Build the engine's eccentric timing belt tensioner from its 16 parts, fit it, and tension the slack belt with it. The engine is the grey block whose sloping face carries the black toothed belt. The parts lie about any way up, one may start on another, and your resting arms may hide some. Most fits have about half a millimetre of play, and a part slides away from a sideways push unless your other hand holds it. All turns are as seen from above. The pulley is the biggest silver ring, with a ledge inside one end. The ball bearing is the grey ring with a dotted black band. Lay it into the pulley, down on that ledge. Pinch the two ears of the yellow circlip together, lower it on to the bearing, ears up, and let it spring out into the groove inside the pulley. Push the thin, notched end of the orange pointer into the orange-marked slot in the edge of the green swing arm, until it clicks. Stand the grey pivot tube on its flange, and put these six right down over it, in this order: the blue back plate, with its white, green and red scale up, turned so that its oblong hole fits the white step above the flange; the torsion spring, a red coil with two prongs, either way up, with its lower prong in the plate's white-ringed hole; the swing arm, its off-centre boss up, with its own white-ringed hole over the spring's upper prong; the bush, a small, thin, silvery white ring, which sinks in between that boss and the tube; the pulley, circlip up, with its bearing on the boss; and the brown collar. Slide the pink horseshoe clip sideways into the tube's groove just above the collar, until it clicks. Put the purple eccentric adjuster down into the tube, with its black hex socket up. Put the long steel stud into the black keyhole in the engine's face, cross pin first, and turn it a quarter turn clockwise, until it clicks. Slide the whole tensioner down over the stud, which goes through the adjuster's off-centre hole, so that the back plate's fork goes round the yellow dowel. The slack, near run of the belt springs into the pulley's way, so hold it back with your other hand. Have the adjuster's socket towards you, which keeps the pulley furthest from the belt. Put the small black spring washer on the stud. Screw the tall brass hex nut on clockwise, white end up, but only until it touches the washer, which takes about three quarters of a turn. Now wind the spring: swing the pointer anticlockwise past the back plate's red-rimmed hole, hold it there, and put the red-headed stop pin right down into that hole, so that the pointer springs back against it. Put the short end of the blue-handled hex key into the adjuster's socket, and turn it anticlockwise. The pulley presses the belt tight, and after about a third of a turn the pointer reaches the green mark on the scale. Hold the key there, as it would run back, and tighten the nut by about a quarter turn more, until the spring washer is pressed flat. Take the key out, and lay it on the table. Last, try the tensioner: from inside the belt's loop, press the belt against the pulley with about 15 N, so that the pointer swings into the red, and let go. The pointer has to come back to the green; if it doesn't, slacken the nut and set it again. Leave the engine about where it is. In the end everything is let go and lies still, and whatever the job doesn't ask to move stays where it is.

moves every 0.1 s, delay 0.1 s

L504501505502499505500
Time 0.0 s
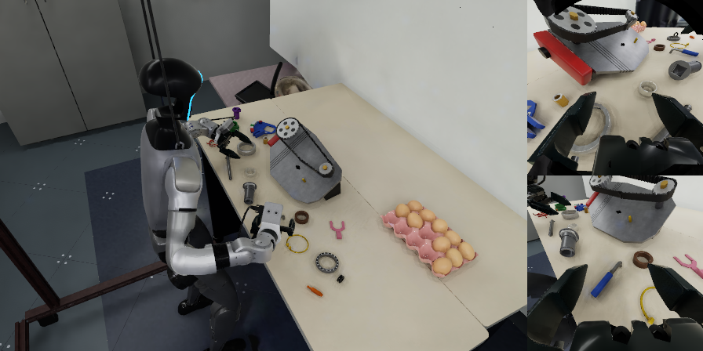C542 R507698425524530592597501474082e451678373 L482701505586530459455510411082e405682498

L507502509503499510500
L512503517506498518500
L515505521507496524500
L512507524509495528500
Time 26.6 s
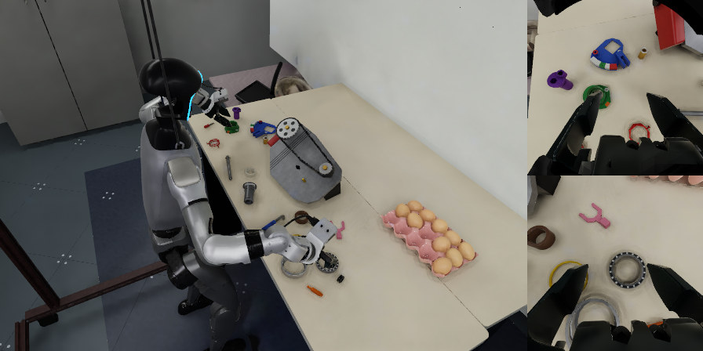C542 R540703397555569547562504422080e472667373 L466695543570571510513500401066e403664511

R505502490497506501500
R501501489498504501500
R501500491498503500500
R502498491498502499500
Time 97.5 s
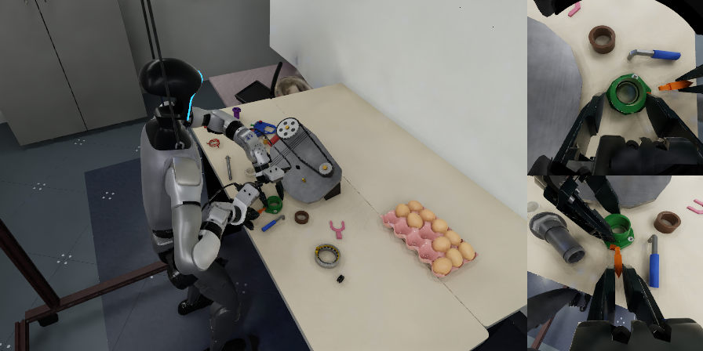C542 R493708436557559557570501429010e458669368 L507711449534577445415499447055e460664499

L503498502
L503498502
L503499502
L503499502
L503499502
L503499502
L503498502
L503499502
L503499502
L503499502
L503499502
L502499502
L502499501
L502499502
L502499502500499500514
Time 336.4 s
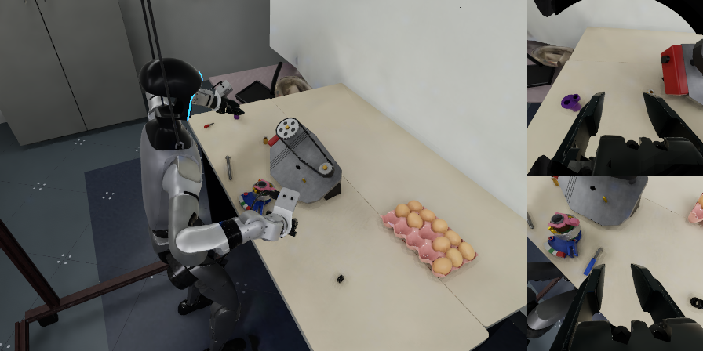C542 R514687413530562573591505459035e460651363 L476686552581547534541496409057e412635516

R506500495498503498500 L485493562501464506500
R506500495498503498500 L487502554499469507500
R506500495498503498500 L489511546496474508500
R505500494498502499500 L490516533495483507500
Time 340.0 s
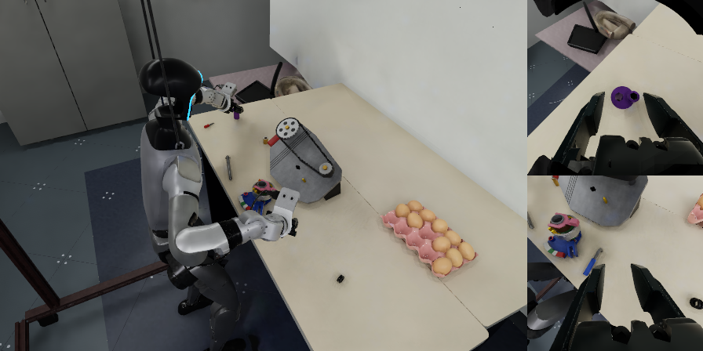C542 R514687413530562573591504459035e460651363 L469703578544563564582500443057e423655519

R505500495498502498500 L499503499e500506499
R506500495498502498500
R506500495498502498500
R505501494498503499500
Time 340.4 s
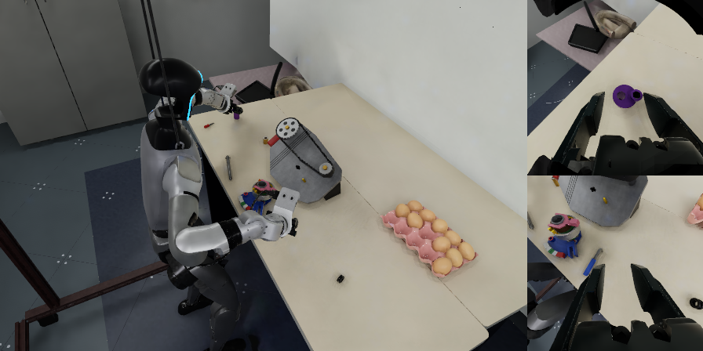C542 R514687413530561573591504459035e460651363 L469704578544563565583501444057e423657519

R506500494498503499500 L501502499
R506500494498503499500 L501502499
R506500494498503499500
R506500495497503498500
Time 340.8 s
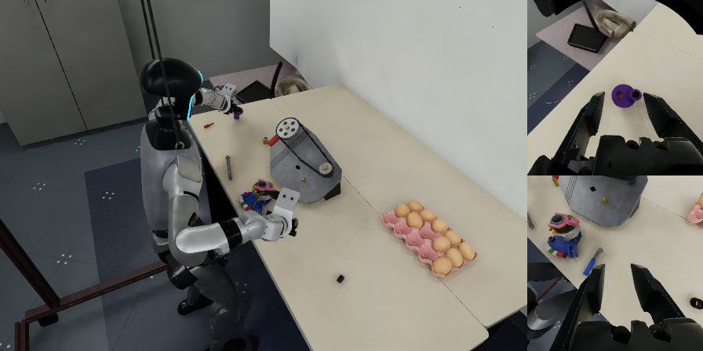C542 R514687412530562573591504459035e460651363 L469704578544563564582501443057e423657519

R506500495497503498500
R506500495498502498500
R506500495498502498500
R506500494498502498500
R505500495498503499500
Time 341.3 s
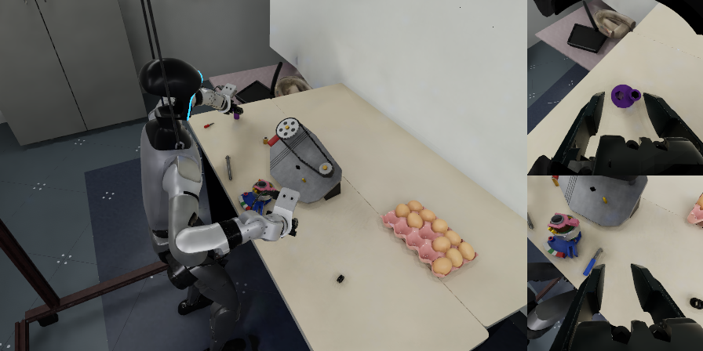C542 R514687413530561573591504459035e460651363 L469704577544563564582501443057e423657519

R506500495498503499500
R506500494498503498500 L500500500500500500460
R506500494498502498500 L500500500500500500460
R506500495498502498500 L500500500500500500460
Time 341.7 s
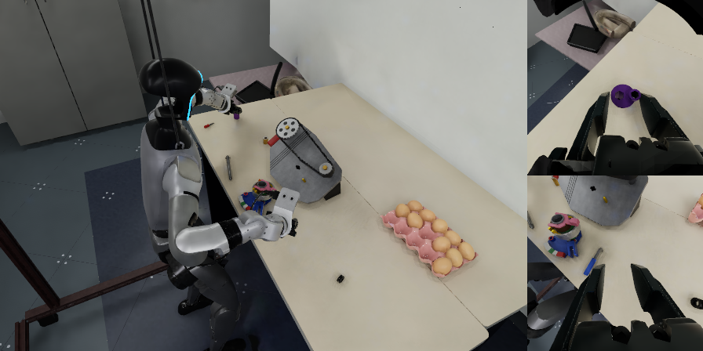C542 R514687413530561573591505459035e460651363 L469704577544563564582501443041e423657519

R506500494497503498500 L500500500500500500460
R506500495497503498500 L500500500500500500460
R505500495497503499500 L500500500500500500460
R506500495498503499500
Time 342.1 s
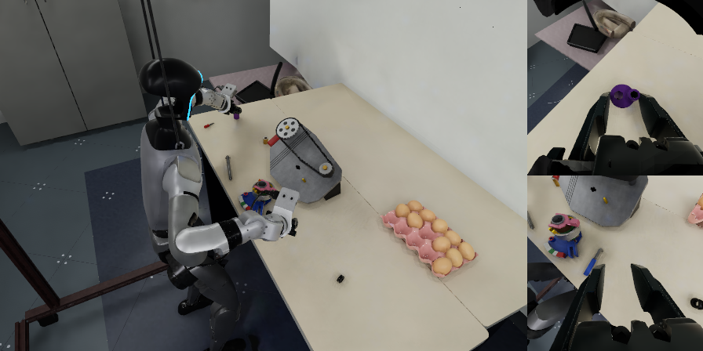C542 R514687413530561573591504459035e460651363 L469704577544563564582501443040e423657519

R506500494498502498500
R506500495498502498500
R506500494498502498500
R505501494498503499500
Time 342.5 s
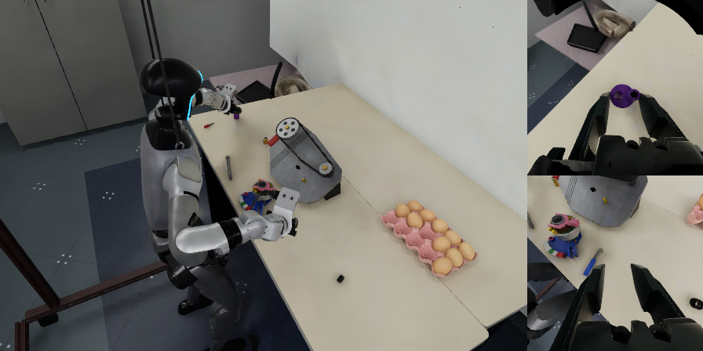C542 R514687413530561573591504459035e460651363 L469704577544563564582501443040e423657519

R506500495498503498500
R506500495498503498500
R505500495498503499500
R505500494498503499500
R506500494497503499500
R506500494497503498500
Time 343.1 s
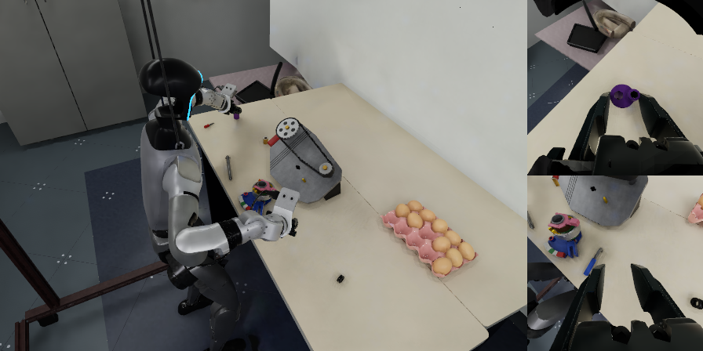C542 R514687413530562573591504459035e460651363 L469704577544563564582501443040e423657519

R506501494498502498500
R506500495498502498500
R506500495498503498500
R506501494498503499500
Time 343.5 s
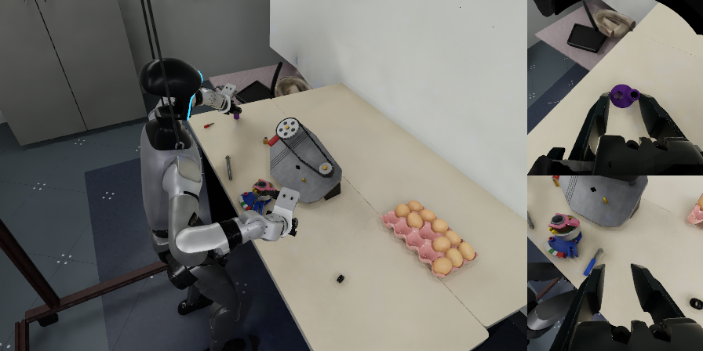C542 R514687413530561573591504459035e460651363 L469704577544563564582501443040e423657519

R505500495498503499500
R506500495498503498500 L500490500
R506500495498503498500 L500481499
R506500495498502498500 L506477486500508500490
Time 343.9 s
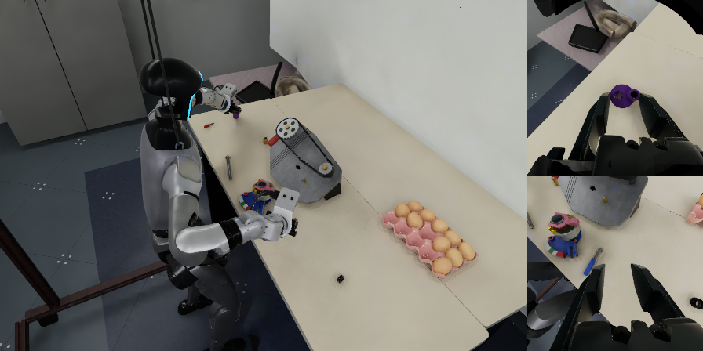C542 R514687413530562573591504459035e460651363 L469702578543563565582503443040e421655519

R506500495498502498500 L512478474499516500490
R506500494498503498500 L520483458499525500490
R505500494498503499500 L527485448499531500490
R506500494498503499500 L529485443499534499490e486485497
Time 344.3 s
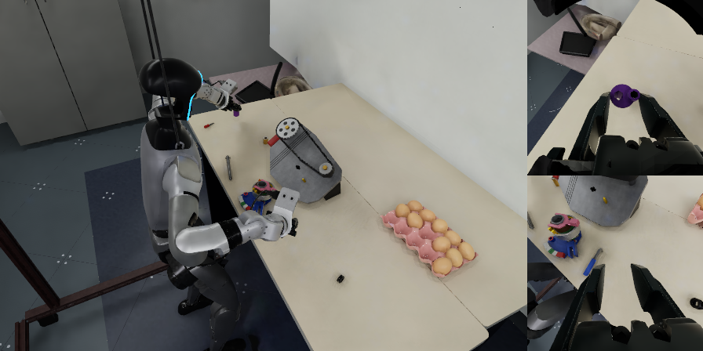C542 R514687413530561573591504459035e460651363 L472696567555565552565505425040e416648519

R506500495498503499500 L529484442499535499490e490487497
R506500495497502498500 L528481444501535499490
R506500495497502498500 L528478445502535499490
R505501494497502498500 L525483444501535500490
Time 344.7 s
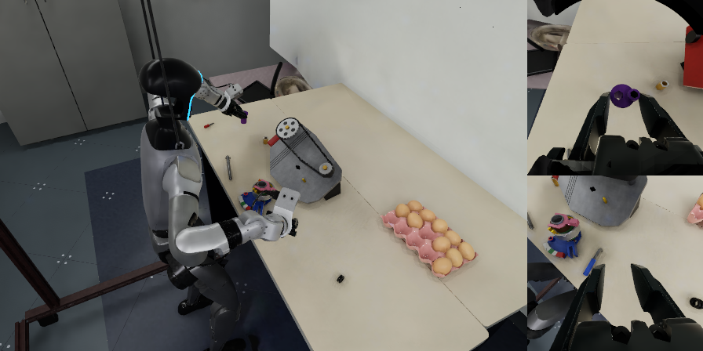C542 R515687413530562573591504459035e460651363 L480692549570566528534503406040e413644518

R505500495498503498500 L523485444501535501490
R505500495498503499500 L520486445502535502490
R506500495498503499500 L516490444502534503490
R506501494498503499500 L511495442501534503490
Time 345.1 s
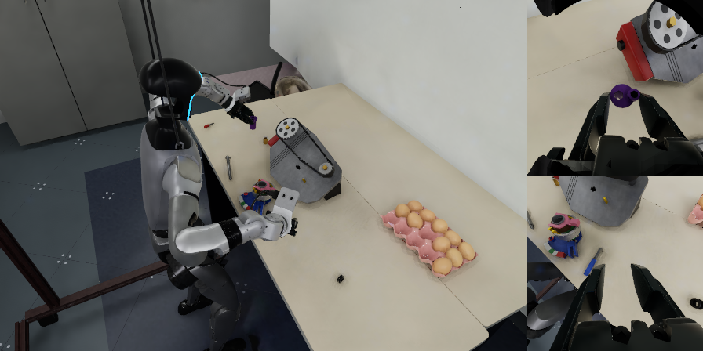C542 R514687413530562573591504459035e460651363 L489686529576565497492504400040e415643518

R506500494498503498500 L508497441501534503490
R506500495498502498500 L505498440501534503490
R506500495498502498500 L503499440502534503490
R506500495498502498500 L501500440502534503490
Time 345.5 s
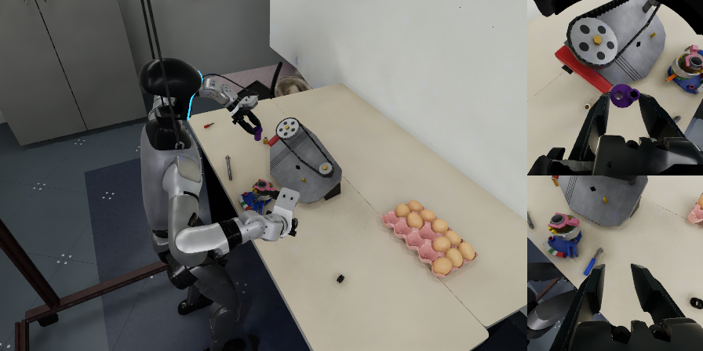C542 R514687413530561573591504459035e460651363 L494684505564567463447504415040e422647519

R506500494498503499500 L500500440502534503490
R506500494498503499500 L500500441502534503490
R506500494498503499500 L500501441502533503490
R506500495497503498500 L500501442501533503490
